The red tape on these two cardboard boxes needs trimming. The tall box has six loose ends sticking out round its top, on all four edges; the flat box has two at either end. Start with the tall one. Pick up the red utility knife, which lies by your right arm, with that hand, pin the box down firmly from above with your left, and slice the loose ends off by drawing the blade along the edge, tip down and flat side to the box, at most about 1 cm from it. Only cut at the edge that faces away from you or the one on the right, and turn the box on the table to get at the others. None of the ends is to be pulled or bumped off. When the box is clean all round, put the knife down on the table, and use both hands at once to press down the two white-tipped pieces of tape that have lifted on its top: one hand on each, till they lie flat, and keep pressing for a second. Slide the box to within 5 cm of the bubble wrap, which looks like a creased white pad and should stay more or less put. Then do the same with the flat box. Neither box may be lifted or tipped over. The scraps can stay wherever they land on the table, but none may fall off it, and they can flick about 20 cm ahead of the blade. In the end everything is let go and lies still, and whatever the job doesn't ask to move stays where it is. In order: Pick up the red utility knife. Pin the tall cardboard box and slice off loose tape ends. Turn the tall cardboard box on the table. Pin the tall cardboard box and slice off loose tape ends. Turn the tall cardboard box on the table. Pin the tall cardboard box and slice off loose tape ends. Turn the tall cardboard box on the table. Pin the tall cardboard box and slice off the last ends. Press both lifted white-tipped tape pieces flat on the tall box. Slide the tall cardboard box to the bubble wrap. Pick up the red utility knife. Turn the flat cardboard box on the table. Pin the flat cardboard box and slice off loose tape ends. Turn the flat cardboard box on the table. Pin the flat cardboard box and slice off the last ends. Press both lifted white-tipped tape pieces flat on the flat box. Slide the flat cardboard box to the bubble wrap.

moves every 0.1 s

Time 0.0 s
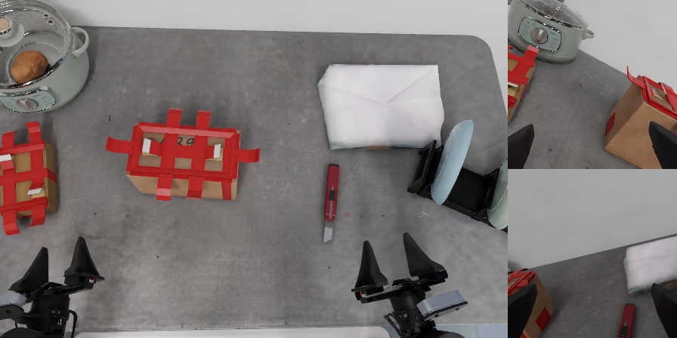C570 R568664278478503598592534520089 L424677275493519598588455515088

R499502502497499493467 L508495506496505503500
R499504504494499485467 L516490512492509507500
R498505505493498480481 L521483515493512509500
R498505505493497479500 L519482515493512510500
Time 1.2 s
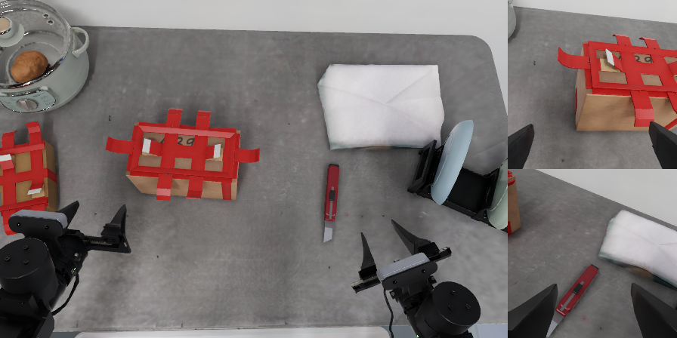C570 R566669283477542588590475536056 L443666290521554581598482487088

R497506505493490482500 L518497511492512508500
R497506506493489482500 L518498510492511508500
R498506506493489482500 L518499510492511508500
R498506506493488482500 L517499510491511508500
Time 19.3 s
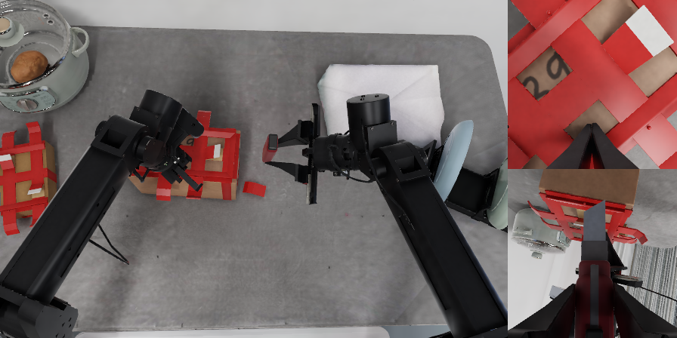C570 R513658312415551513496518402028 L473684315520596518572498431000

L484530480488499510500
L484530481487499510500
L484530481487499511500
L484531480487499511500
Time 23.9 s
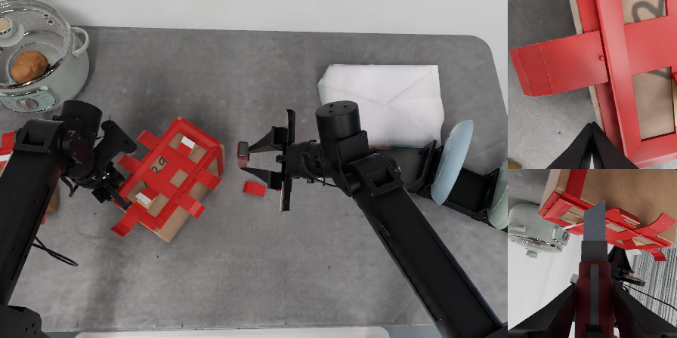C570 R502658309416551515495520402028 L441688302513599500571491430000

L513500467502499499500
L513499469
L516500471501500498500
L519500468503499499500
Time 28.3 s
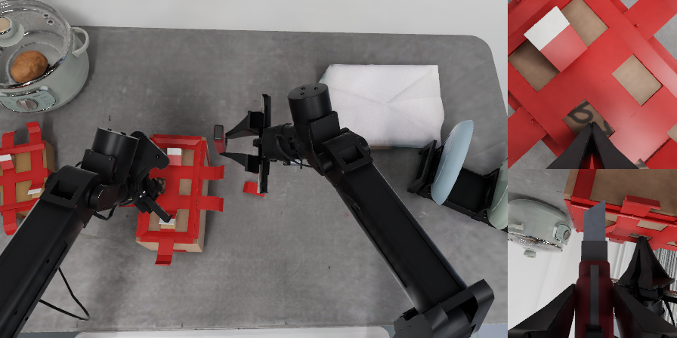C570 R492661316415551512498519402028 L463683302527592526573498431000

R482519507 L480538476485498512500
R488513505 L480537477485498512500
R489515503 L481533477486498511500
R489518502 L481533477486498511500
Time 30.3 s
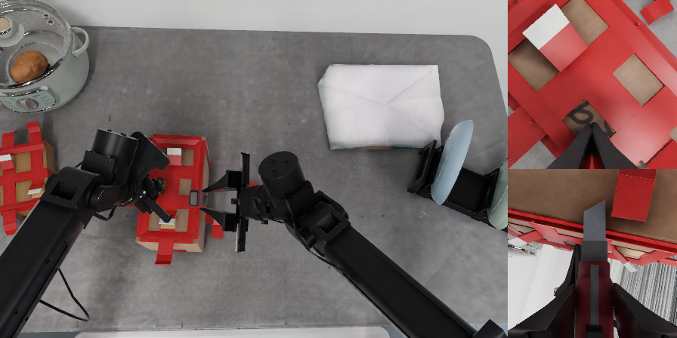C570 R484670292415552513498520402028 L463684302528592526573498431000

R499499479 L480533478486498512500
R502499484 L480533478487499511500
R512491489 L480532478487499511500
R520485494 L481532478487499511500
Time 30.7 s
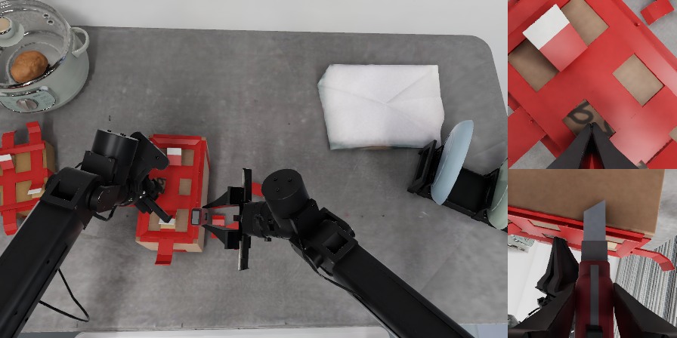C570 R486668285415551513498520402028 L463684302528592527573498431000

R517488497 L481532478486499512500
R513491499 L481532478486499512500
R511490500 L481532477486499512500
R511487501 L481532477486498512500
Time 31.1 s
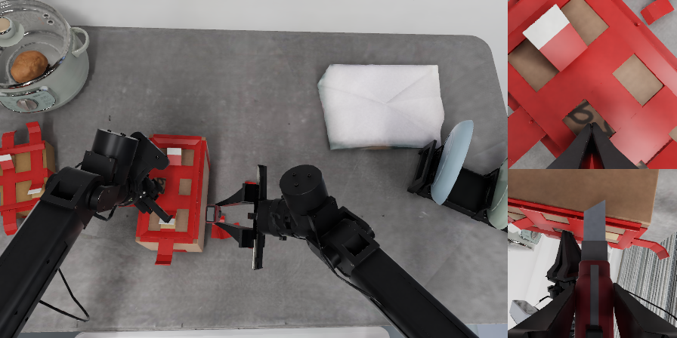C570 R492663286415551513497520402028 L463684302528592527573498431000

R508488501 L480533478486498512500
R507492500 L480533478486498512500
R506493500 L480533478486498512500
R505493500 L481532477486499512500
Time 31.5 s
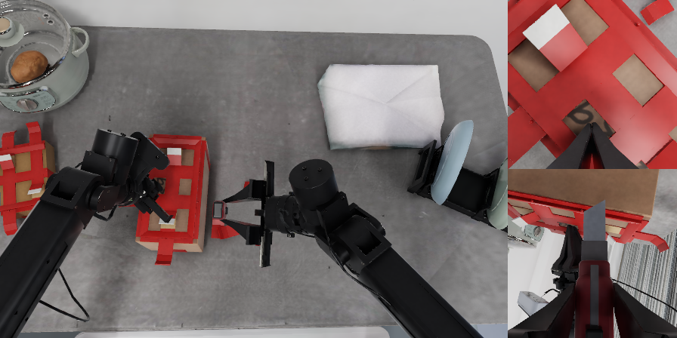C570 R494660286415551513497519402028 L463684302528592527573498431000

R505492500 L481533477486499512500
R505493500 L480533478486498512500
R504494500 L480532478486498512500
R502496499 L480532478486498512500
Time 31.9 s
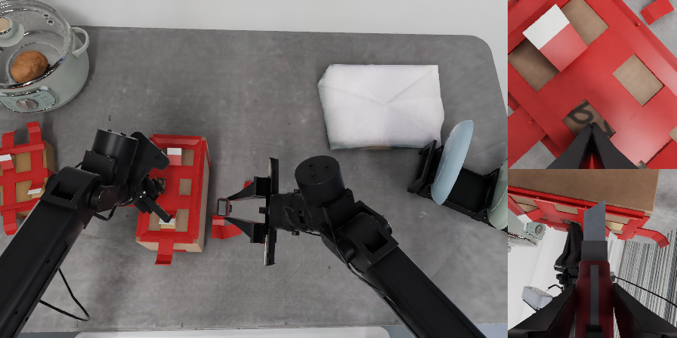C570 R496658287415551513497519402028 L463684302528592527573498431000

R501498499 L480533477486498512500
R501498499 L481533477486499512500
R500498500 L481532478487499511500
L480532478487498511500
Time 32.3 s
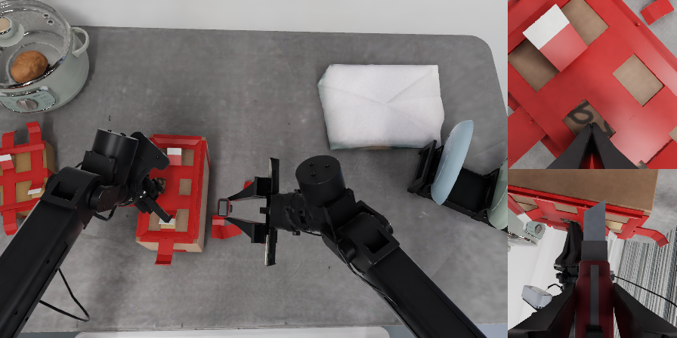C570 R496658287415551513497519402028 L463684302528592527573498431000

L481532478487499512500
L481532478486499512500
L481532478486498512500
L480532478486498512500
R515500500 L484526481488499510500
R530500500 L487520485491499508500
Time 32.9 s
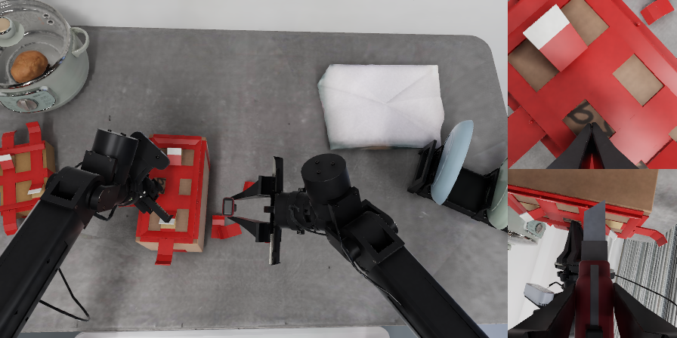C570 R499657287415551513497520402028 L463684302528592527573498432000

R538501500 L490515489493499506500
R535502505 L494510492495499504500
R534503511 L497505496497499502500
R530502513499500500490 L500501499499500501500
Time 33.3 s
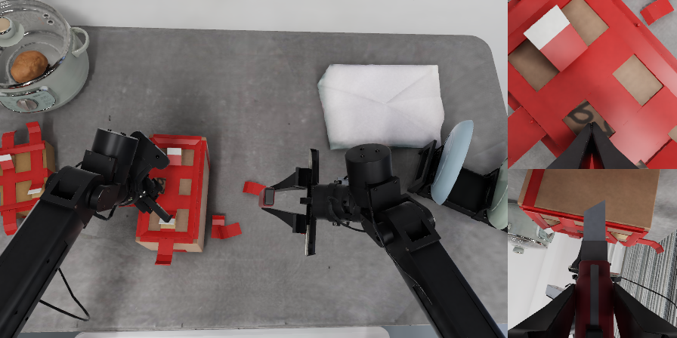C570 R513657292415551514496519402028 L463684302528592526573498432000

R527501516 L500490499
R525501521499500500490 L501479499
R526501524 L501472500
R515501512 L499485498
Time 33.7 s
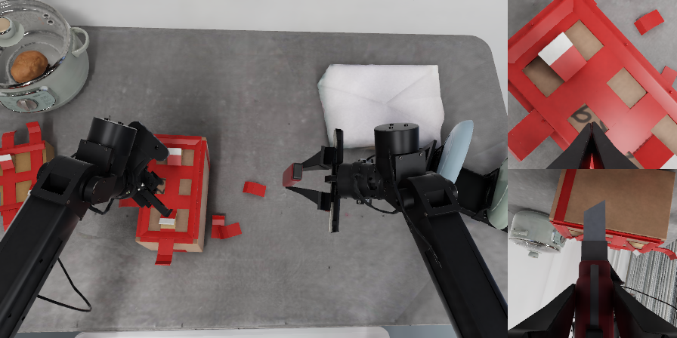C570 R523657301415551515494519402028 L464675303528592527573498431000

R505501501 L509498505499499504500
R498500497 L521504514500498505500
R498500498 L525503519501498505500
R499501498 L524502520501497506500
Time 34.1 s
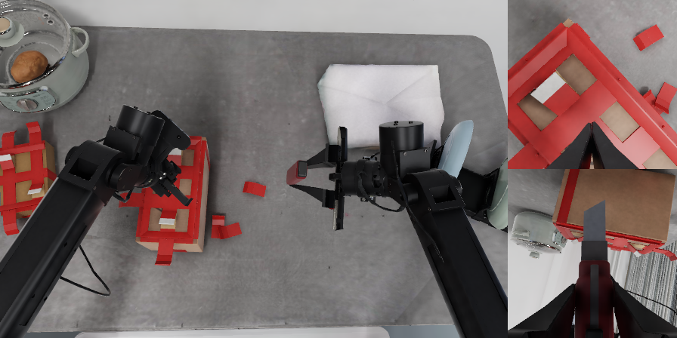C570 R524657301415551515494519402028 L473675309524593528573502432000

R499501498 L525502521502497507500
R499501498 L527504520501498507500
L515504513500498505500
L514505513500498505500
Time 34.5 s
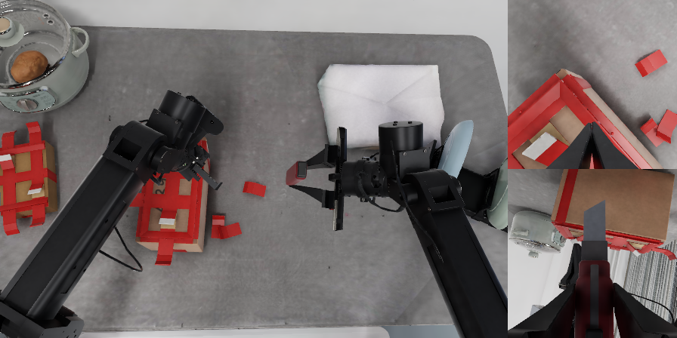C570 R524657301415551514495519402028 L482674317519594530574507433000

L519503518501497506500
L527505520502498507500
L516507511500498505500
L507515507497498506500
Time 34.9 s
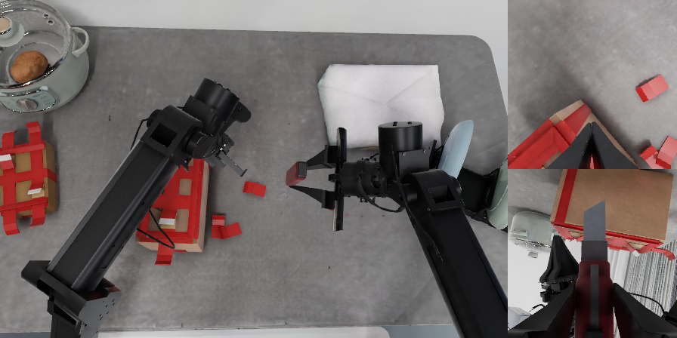C570 R524657301415551514495518402028 L492675323515594532574511434000

L506522510496497507500
L501535506493498509500
L497543498490499509500
L494531498493499507500
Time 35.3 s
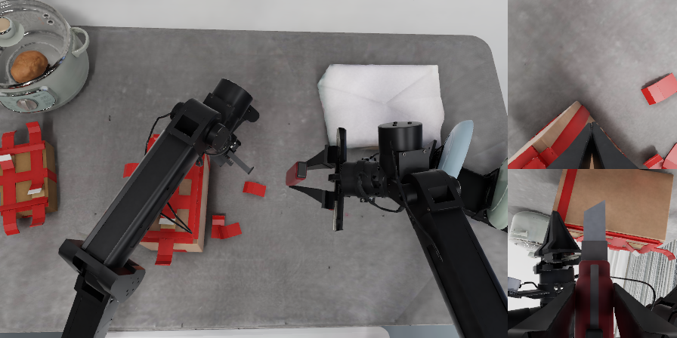C570 R524658301415551514495518402028 L493686325507597524574511434000

L485517502496499505500
L476509506496499504500
L469506514498499503500
L466505520500500501500
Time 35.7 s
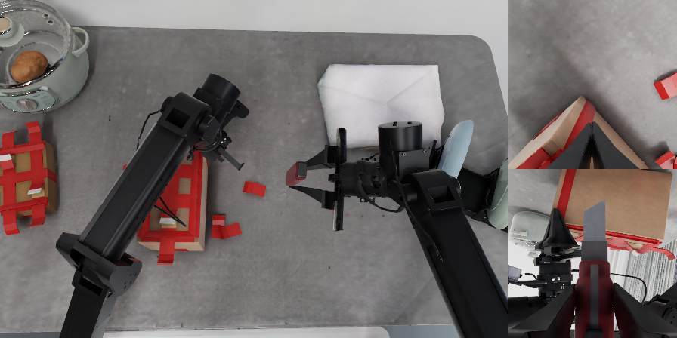C570 R524658301415551514495518402028 L488688328508597522575508434000

L470507517501500503500
L463507517500499505500
L459508515499499505500
L465508511498499505500
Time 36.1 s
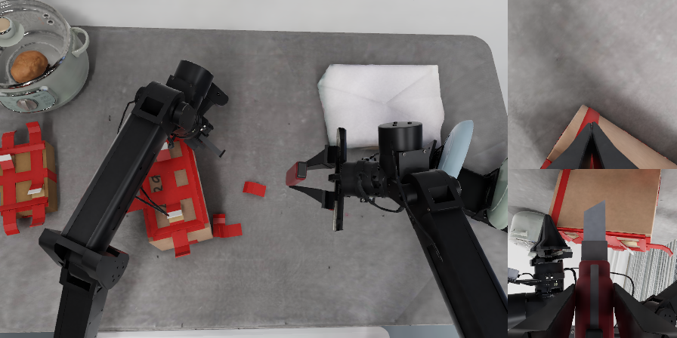C570 R524658301415551514495518402028 L479687335511596525575509434000

L460509508497499506500
L457510505495500506500
L462510503495500506500
L457510500494499507500
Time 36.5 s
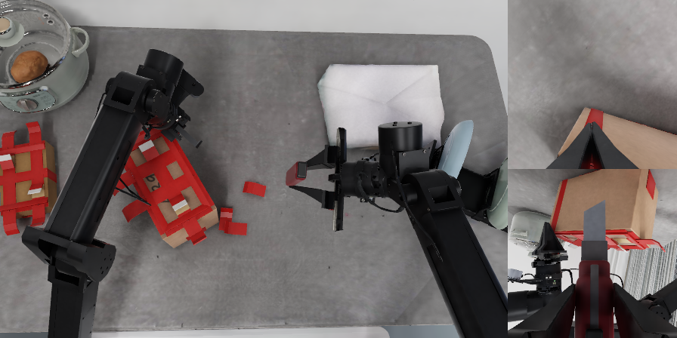C570 R524657301415551514495518402028 L468687339510596525575509434000

L456511497492500506500
L463511495492500506500
L459511491491500506500
L458512488490501505500
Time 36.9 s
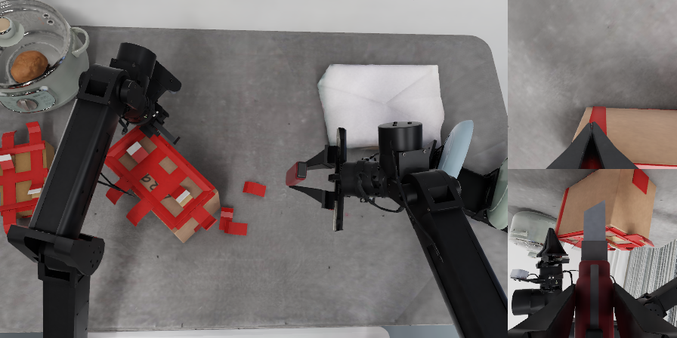C570 R524657301415551514495518402028 L457687339510597522574508433000

L464511488490501505500
L459511483489500506500
L458510479488501505500
L466509480488501504500
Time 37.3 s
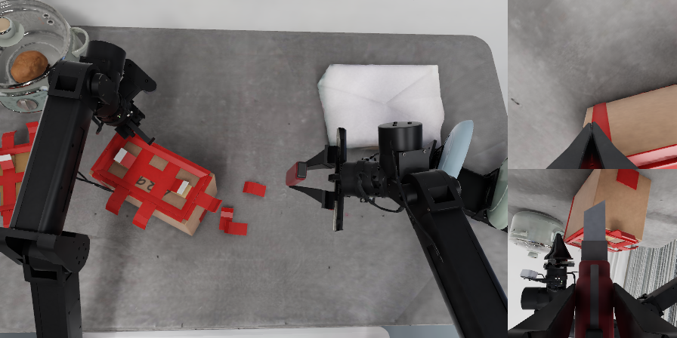C570 R524657301415551514495518402028 L445687337509598516574504433000

L465509476487502504500
L465508473487503503500
L465507470487503502500
L465507468487502502500
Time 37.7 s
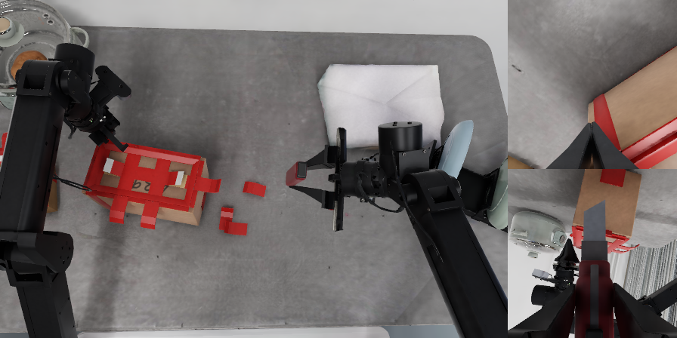C570 R524657301415551514495518402028 L434687331509599508573499431000

L479499479496501502500
L492490490504501501500
L499477499508501501500
L500468504508500500500
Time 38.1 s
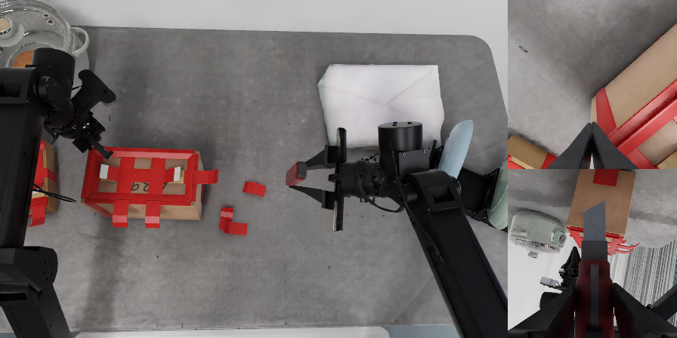C570 R524657301415551514495518402028 L430681328508599513573503431000

L500479503504500500500
L504490492498500500500
L507496484493500499500
R485500502 L512497477497500498500
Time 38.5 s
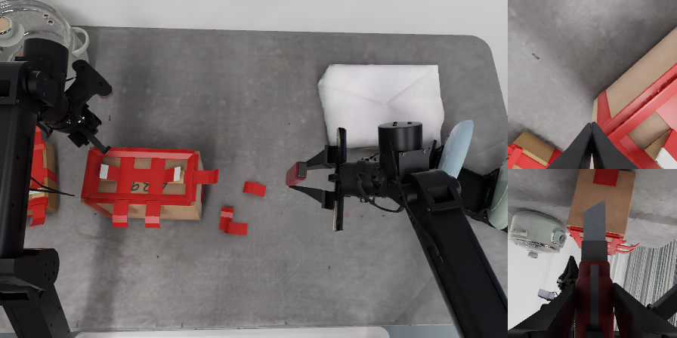C570 R523657301415551514495518402028 L432675326509598515573504432000

R470500503 L516501471501500496500
R467500505 L516499475504500496500
R471502508501503499490 L517497478505500496500
R472502509500503499490 L518501472502500496500
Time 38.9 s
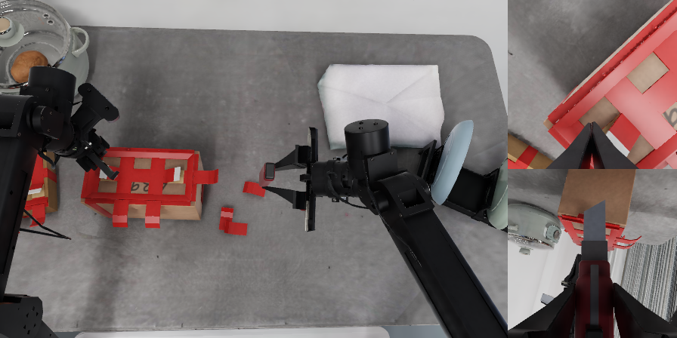C570 R511657300415550512497518402028 L438674315513597518573503432000

R472502509500503499490 L519501470501500495500
R480501507 L514500479501500496500
R484499507502503500490 L511500483
R485499508502503500490 L510501483500500498500
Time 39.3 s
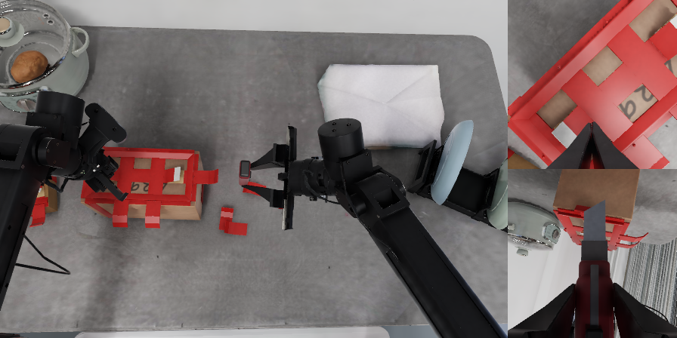C570 R502658301415551513496518402028 L444673307517596520573501431000

R485499508 L510501482
R487500506 L508501486499500498500
R490499506 L507502488
R492499506 L505502490499500498500
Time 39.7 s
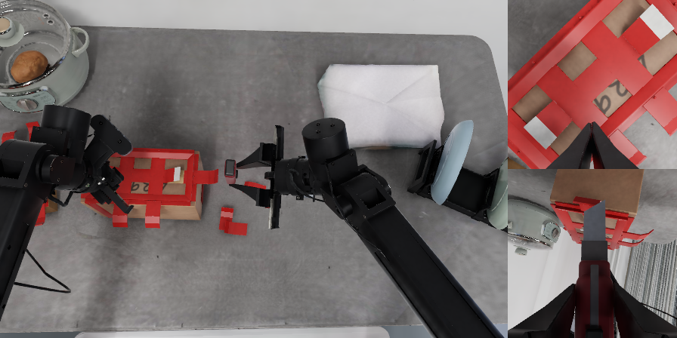C570 R497658301415551513495518402028 L447673302520596521573500431000

R494500506 L504501491
R494500506 L504501492
R493499506 L504502491
R493499506 L504502491500500499500
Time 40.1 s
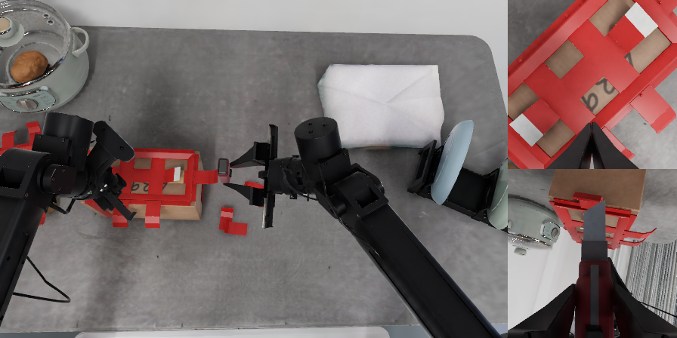C570 R495658302415551513495518402028 L449673300521596521573499431000

R496500505 L502502494
R499500505 L502501497
R500500505 L501502498
R500500505 L500502497
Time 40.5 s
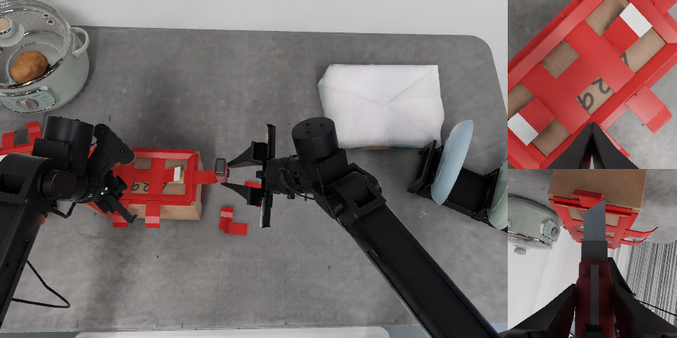C570 R494658302415551513495518402028 L449673299521595522573499431000

R500499505 L500502498
R500500505 L500502498
R500500503 L500502498
R500500502 L500501498
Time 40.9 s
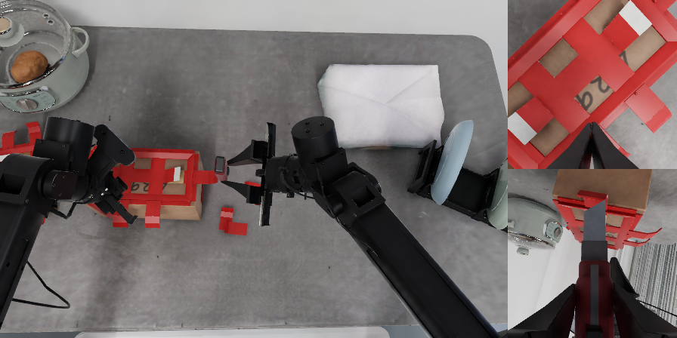C570 R494658303415551515494519402028 L449673299521595521573499431000

hold
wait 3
L506510505
L513519511
R495501514500498499490 L512522512
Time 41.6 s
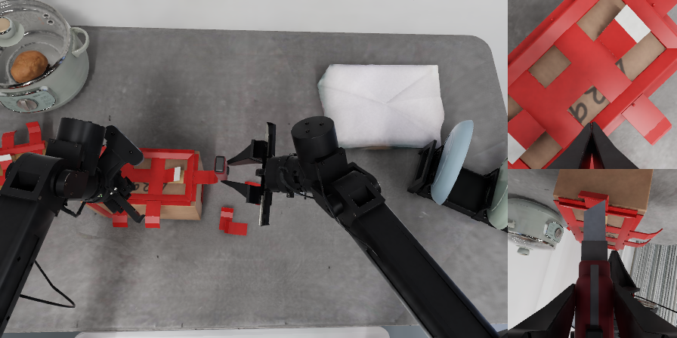C570 R493658304415551515494519402028 L452677300522595520572498431000

R490502528500496499490 L506520509
R491504522499496500490 L501512506
R492508515498496500490 L496516499497499503500
R489508514499496500490 L491523493493499506500
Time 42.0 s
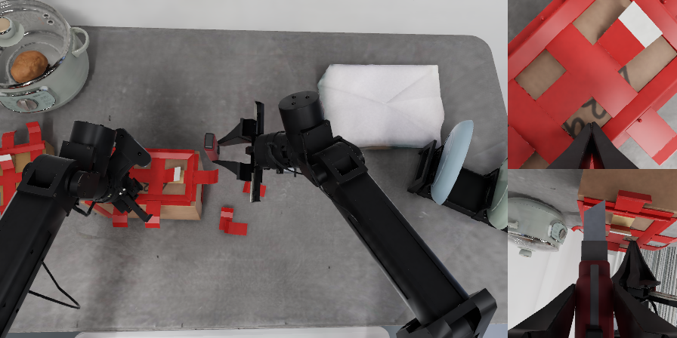C570 R489660313415551512497519402028 L453683301522596519572497431000

R486514511500497500490 L487530485489499509500
R486519505 L483535479486498511500
R489513502 L482535478485498511500
R489514500 L482531479486499511500
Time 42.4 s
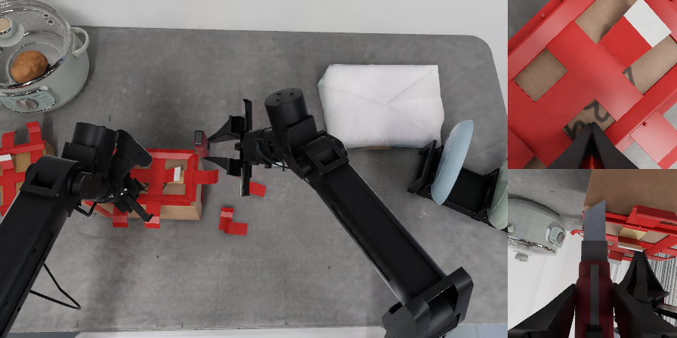C570 R485665316415551511499520402028 L453684301521596520573498432000

R488517500 L483530478486499511500
R490516495 L483530478486499511500
R494511490 L482530478486499511500
R497504486 L482530478486499511500
